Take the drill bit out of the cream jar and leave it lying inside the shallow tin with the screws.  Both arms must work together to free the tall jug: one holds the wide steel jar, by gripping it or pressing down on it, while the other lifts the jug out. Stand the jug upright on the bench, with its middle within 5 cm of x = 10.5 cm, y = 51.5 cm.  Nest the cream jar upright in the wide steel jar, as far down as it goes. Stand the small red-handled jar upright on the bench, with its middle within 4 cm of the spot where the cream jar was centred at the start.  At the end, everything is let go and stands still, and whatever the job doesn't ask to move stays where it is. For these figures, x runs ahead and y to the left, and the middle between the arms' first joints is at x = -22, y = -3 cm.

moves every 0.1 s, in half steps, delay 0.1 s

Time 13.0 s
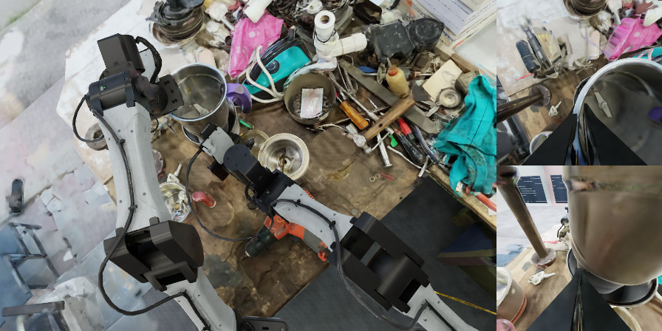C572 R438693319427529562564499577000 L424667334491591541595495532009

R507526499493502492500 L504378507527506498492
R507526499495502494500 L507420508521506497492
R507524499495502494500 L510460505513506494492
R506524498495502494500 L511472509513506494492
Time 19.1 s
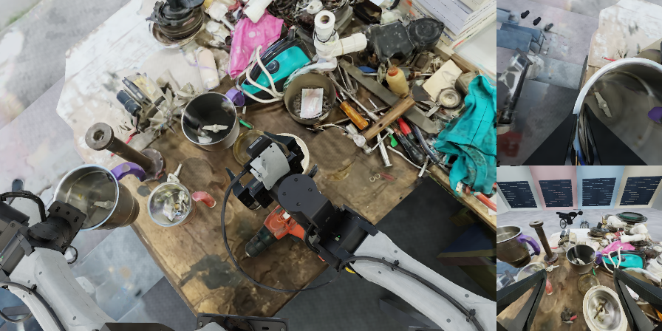C572 R472658298435528570573500568097 L371673269461586534556493583009

R577518476484512490500 L487580530
R577520478484512490500 L493576535
R575528477484510490500 L499572535
R552528484486506491500 L498558525
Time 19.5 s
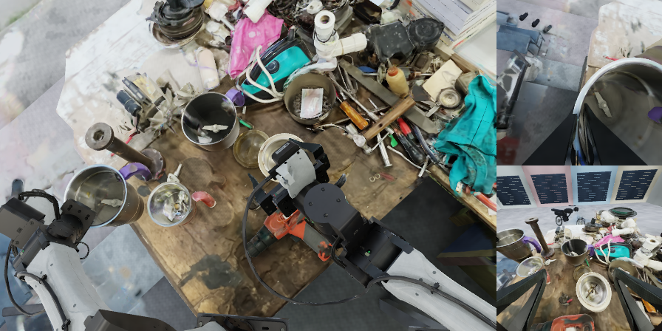C572 R485656294440532573577501563097 L370683273461585536558493581009

R542528485488506492500 L495552515
R535530483488504492500 L491546508
R538530483488504492500 L492548507498498494492
R535524485489504494500 L495550504496498493492
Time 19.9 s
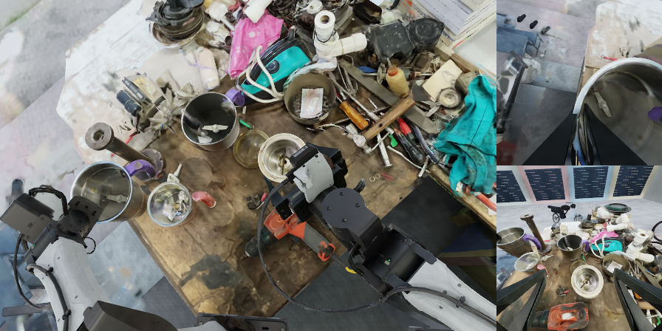C572 R491656292442535574579500562097 L370685275460584537558492581009

R528520489489504494500 L500550503495498494492
R525524489488504495500 L501548502495498494492
R522526489488504495500 L500548503495498494492
R525526489490504495500 L498546501495498494492
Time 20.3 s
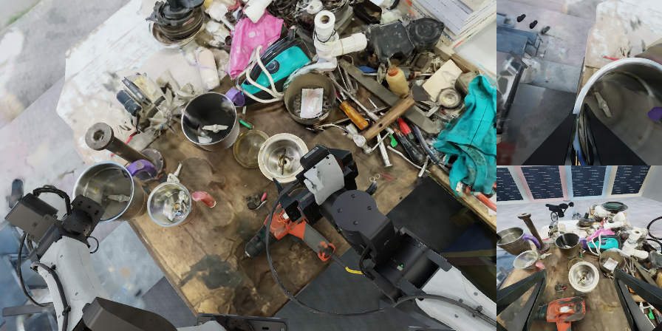C572 R495655292444537574580501560097 L370688276460584537558492581010

R524526487490504495500 L496544501495498494492
R519524491490502495500 L497544500495498494492
R513524494490502495500 L497540500495498494492
R506524495492502497500 L499538498495498494492
